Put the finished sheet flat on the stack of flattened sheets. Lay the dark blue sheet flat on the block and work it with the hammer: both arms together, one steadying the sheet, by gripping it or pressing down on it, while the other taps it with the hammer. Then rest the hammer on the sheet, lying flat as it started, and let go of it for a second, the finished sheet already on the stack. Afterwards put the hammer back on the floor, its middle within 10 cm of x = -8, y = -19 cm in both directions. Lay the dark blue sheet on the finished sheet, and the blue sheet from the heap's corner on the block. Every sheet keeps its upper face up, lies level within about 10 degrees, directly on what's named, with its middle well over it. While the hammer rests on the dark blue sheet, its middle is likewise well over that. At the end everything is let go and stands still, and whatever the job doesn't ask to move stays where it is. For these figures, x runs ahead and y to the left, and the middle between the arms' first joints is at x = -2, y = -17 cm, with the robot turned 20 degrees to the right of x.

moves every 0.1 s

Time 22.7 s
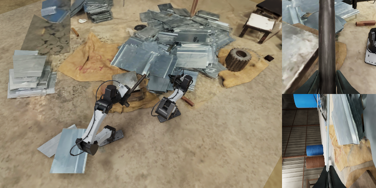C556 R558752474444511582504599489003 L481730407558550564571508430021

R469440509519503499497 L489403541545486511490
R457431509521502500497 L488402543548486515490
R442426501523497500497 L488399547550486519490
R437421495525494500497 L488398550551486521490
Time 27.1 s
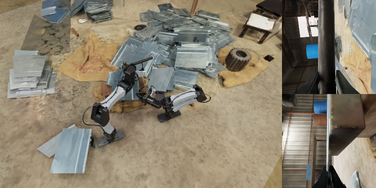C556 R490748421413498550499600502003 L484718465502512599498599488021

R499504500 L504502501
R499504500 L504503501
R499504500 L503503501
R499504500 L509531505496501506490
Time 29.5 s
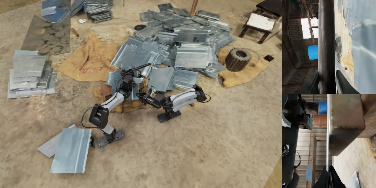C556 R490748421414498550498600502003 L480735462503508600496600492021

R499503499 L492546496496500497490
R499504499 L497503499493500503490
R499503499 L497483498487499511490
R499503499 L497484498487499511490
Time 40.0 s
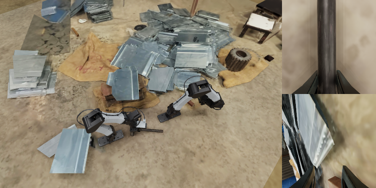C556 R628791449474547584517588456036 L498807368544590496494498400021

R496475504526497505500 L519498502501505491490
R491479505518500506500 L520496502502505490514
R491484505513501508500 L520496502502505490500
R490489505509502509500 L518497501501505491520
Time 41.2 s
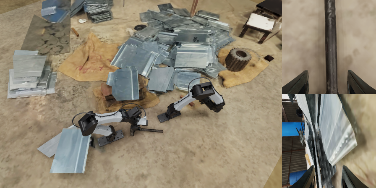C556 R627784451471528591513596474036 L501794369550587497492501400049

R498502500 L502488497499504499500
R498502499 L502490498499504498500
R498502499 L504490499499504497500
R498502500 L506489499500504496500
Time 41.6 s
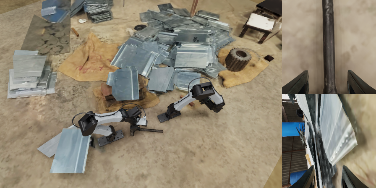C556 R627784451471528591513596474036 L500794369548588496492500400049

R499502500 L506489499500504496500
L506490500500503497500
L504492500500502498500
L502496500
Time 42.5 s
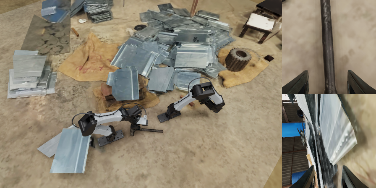C556 R626785451471528591511596474036 L502791369550586494488500401049

R504518504502500496500 L503495507509503497500
R505528507503500497500 L506487515520506495500
R506533509504501498500 L509480523530508492500
R506527514504501498500 L512472529538508491500
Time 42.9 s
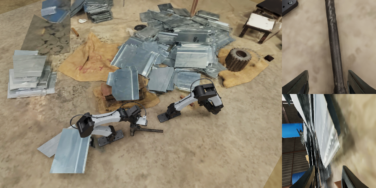C556 R627792451471527592510596475036 L502789371553585502484512402049

R504519520503501498500 L515466532542508490500
R502509526503501497500 L514461534544506490500
R501504529503502497500 L513456536545504489500
R501499530503502497500 L510449535546502489500
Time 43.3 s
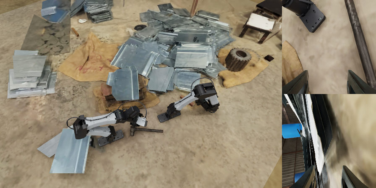C556 R624800457470526592506597474036 L504779379562573529476553418049

R503492530503501495500 L508444534546500489500
R504486527504501492500 L502439532546496490500
R502485523504500492500 L497435531546493490500
R502485515505500494483 L488429529546489489500
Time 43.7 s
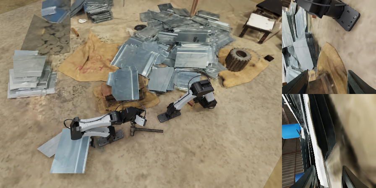C556 R621800464470527591505596473032 L504763386568550553479583448049

R504485509507500494483 L481424528545485489500
R506485505507500495471 L473429526540481489495
R506486504507500495480 L468437524535479490495
R506492502504499493492 L469455524527480492500
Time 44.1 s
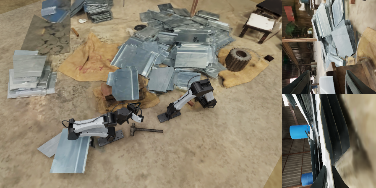C556 R622796466471517594502598483006 L497743392565519574491598482045

R504500501499498493494 L472473523521482493500
R504496495497500495495 L482492520513487495500
R505492489496502498495 L488502518508490496500
R509480484498506499495 L494499513504493495500
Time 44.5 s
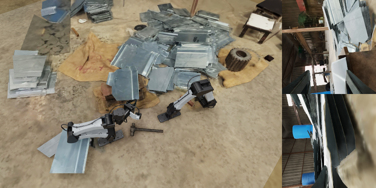C556 R622794466472514595503599486005 L492742397557510581492599494045

R513469478499510500496 L498496507503496494500
R515459476502513500496 L500494503502498493500
R515455478505515500497 L500495502502498494500
R510455485505514498498 L500497502501498494500
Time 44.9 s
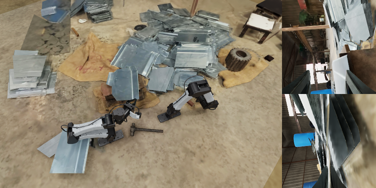C556 R624788460481516597500599484003 L491741398556508583492600495045

R507451491508513496497 L500497502501498494500
R507447494509512494497 L500496502501498494500
R506445496510510491497 L500494502501499495500
R504442498511509489497 L499494501501499495500
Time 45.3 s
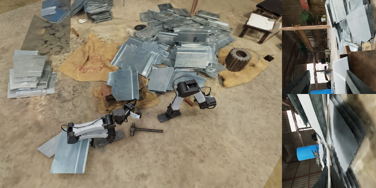C556 R622780456498518598491598482003 L492741398556506583495600496045

R502440499511508488497 L499496501500499497500
R496430501512506486497
R493419503514505484497
R487416506515502482497
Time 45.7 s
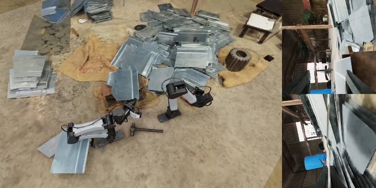C556 R620771455509513599487598488003 L492740398556504583497600497045

R483418508515500481497
R485439508511498484497
R486458508507498488497
R491470505505498488497
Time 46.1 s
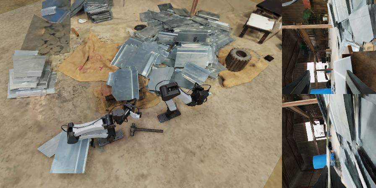C556 R615758457510503599485599498003 L492740399556504583498600496045

R494474504503499486497
R497472503503500483497
R498472503503500481497
R499472502503500481497
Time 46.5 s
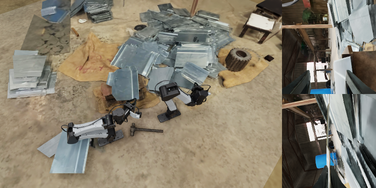C556 R615759457510503599481598499003 L492740399556504583498600496045

R499473502503500480497
R499474502502500481497
R500478501502500484497
R502484501501500487497
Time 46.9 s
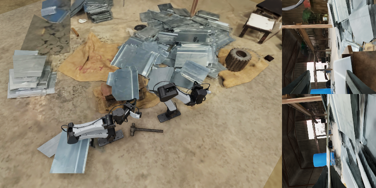C556 R613754458509501600490600500003 L491740399555504583498600496045

R504488500501501490497
R504490500501501492497
R503492500501500493497
R503494500500500495497
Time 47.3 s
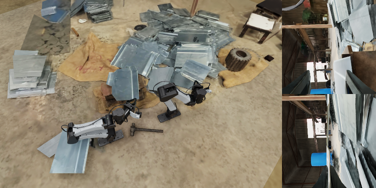C556 R614752458509499600498600501003 L492741399555504583498600496045

R502497500
hold
R500504500
R500505500500500503497
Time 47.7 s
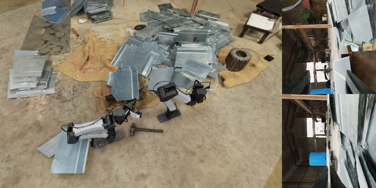C556 R614751458509499600501600501003 L492741399555505583497600496045

R500505500500500503497
R500505500500500503498
R500504500
R499503500
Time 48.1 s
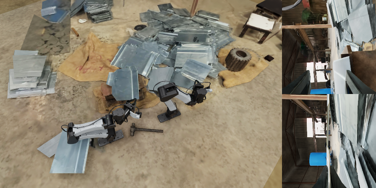C556 R614751458509499600500600501003 L491741399555505583497600496045

R499503500
R499502500
R499502500
R499502500
R499502500 L502504502501501498500
R499502500 L504509503502503497500
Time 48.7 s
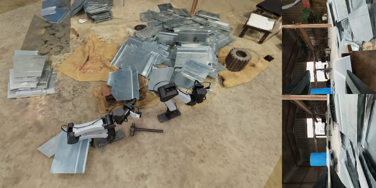C556 R614751458509499600499600501003 L491741399554505584498600496045

L505519507502504497500
L508528508502506498500
L508523511502507498494
L509513512503509497494
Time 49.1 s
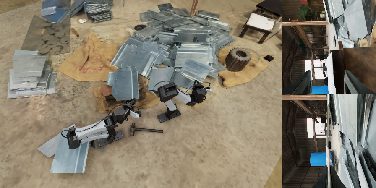C556 R614751458509499600499600501003 L490749405553506585497600494040

L508504516504508497491
L507503518504508498493
L506503517504507499492
L505503514503506500495
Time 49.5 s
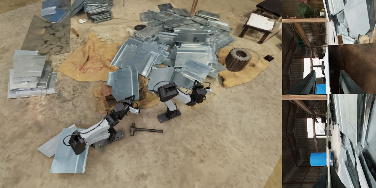C556 R614751458509499600499600501003 L488751413551507586498600493031

L506503505503506500470
L505501499504505500472
L505500496504504500490
L505514495499504504500
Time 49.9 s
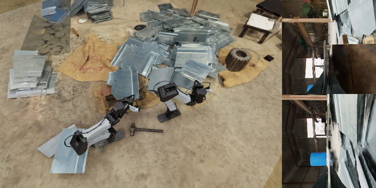C556 R614751458509499600499600501003 L488749415552504586500600496003

L504494495503504503500
L503474495506504501500
L498445498511500498498
L492419500516497495498
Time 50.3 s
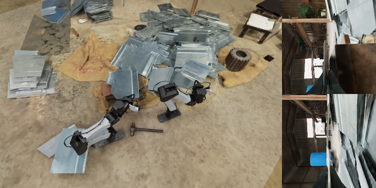C556 R614752458509499600499600501003 L488746416552507585498600494003

L469421515517484494498
L447427528518472493498
R493500507499496502498 L417447537516457495498
R486499515499493503498 L401463539512448497498
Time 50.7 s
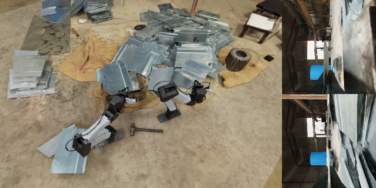C556 R614752458509499600499600501003 L476736424532502595502600497003

R466493530498484504498 L391470527510445499498
R451485540498477503498 L388469516510445499498
R437476542499472501498 L389467497511445499498
R431469540500470498498 L390467484511445500498
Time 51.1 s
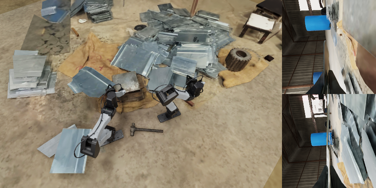C556 R595750472479501598493600498003 L437739432467507594501600493003

R426468531500470497497 L396473469510445501498
R424468525500470497498 L399478460509445501498
R422470514500471497497 L408484450509446501498
R420472507501471497498 L415490444508447502498
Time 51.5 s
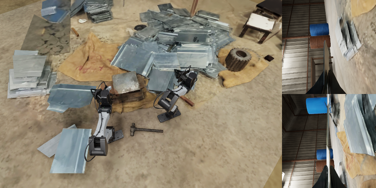C556 R567742480444501583495600495003 L405741421421507561504600493003

R419475497501472497498 L426496434508447502498
R419475492502471496498 L433504426506446502498
R420477485503471496498 L446513416503445502498
R421479480504471497498 L455521410500444502498
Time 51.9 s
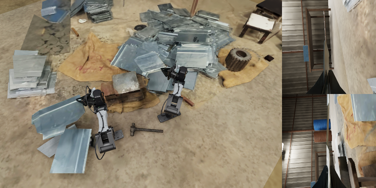C556 R537738477418502557498600493003 L383744399401507509507600499003

R423484470504471497497 L471523408499446502498
R425486464505471498498 L481523409498448501498
R432485456506471498498 L492520424498458501498
R438483452507472499497 L499520439496466500498
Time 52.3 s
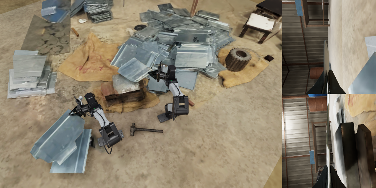C556 R511739463403503524502600492003 L375751374408507461505600506003

R453485457508477500497 L502520462498478501498
R465487463510482501497 L503523477499485501498
R482498478510490501498 L503530486499490502498
R491508488510495502498 L505538488497492502498
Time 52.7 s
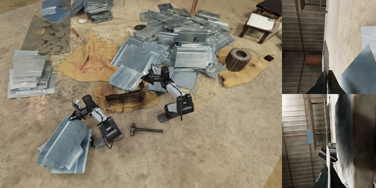C556 R499739451400503503503600494003 L373760370414510451504599512003

R498516496509499501498 L507543487494494501498
R500517499507500501497 L507539488493494501498
R500512501507500501497 L506527489494495502498
R500511501507500501497 L506519490494495502498
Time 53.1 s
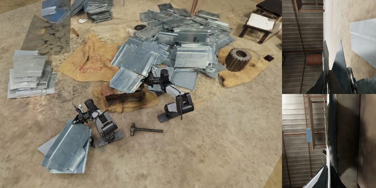C556 R499745450400503502502600497003 L374773369414510450507599507003

R500513501504500501497 L507516488495495502498
R501515501 L507517488495495502498
R501513500499500499497 L507513490497496502514
R501512500496500498497 L506508491499498503508
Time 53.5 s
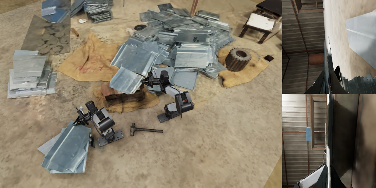C556 R499747450400501502501600502003 L374778368415509448509600502009

R501511500495500498514 L504502494501499504517
R501510500495500497509 L503501496499501503510
R502510499495500497517 L501501499498502502519
R502509498494500497508 L500502501498503501513
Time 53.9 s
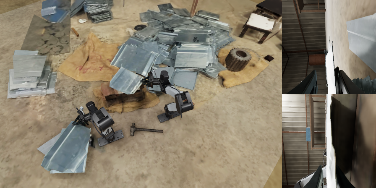C556 R499748450400501502501600501019 L374778368414507449506600504032

R515509497493503497505 L495502512498505501508
R527508496493507497500 L491503522498507500500
R539506495494511498500 L486503533498509499500
R542507494494512498500 L483499541500510500500
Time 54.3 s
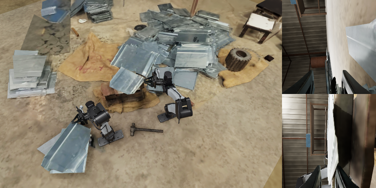C556 R507746451401501513501600503021 L370780374412506452507600501036

R534509496494510499500 L485496538501510501500
R525508497495507499500 L490498530500509501500
R513511496493502499500 L497499517499506500500
R506512496492500499500 L499499511500505500500
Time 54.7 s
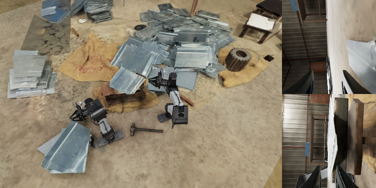C556 R515745452402501522502600504021 L366779381410506457506600502036

R502511496493499500500 L501498507500504500500
R502509496494499500500 L502500505499504500500
R502508496494499500500 L502500505499504500500
R502507497494499500500 L502500505499503499500
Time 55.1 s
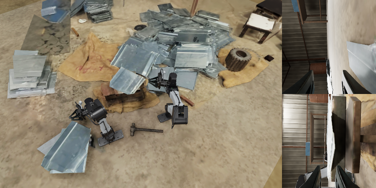C556 R515746451402501521502600502021 L366778382409506458505600503036

R501507497495500500500 L503503503498503499500
R501506498496500500500 L503503501498502499500
R500505499 L502503499
R500503500 L502504498
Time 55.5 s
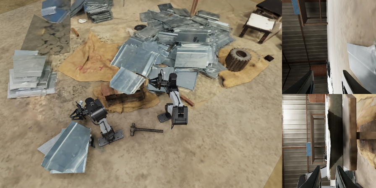C556 R515747451402502521502600499021 L366778383408506460505600502036

L501503498
L501502499
hold
hold
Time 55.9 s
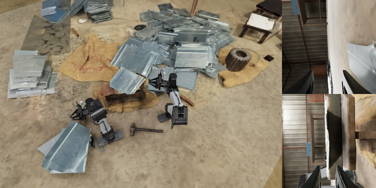C556 R515748450402502521502600498021 L367779383408506460506600501036

hold
hold
hold
hold
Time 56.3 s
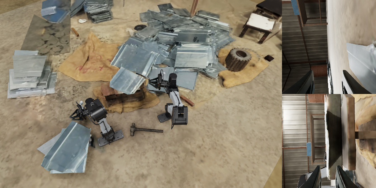C556 R515748450402502521502600498021 L367779383408506460506600501036

hold
hold
hold
hold
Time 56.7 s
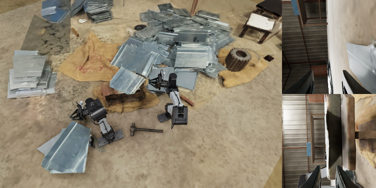C556 R515748450402502521502600498021 L367779383408506460506600501036

hold
hold
hold
hold
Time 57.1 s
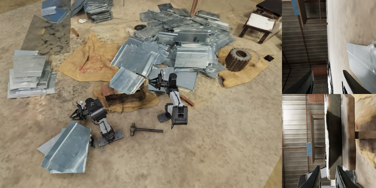C556 R515748450402502521502600498021 L367779383408506460506600501036

done
